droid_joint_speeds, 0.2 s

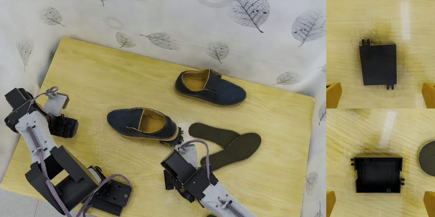R joints 63 77 44 -48 8 37, 126 -26 62, 19 8 -98, 44 -90 1, 92. L joints 59 80 49 -52 9 54, 145 429 72, 19 2 -98, 9 -100 -1, 84. Camera 29 23 1051, 27 9 -96, 32 -95 0

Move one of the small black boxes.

[0.00, 0.00, 0.00, 0.00, 0.00, 0.00, 0.01, 0.03, 0.09, -0.03, 0.13, -0.01, -0.06, 0.09]
